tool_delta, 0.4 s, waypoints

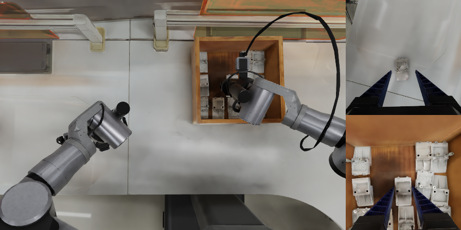R 247 920 169, -1 91 41, 100 0 2, 51. L -257 894 -21, -40 91 -11, -27 0 96, 70. Camera 952, 2 100 5, 100 -2 0

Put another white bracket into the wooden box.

R523500448500500500505 L496495517500500499501
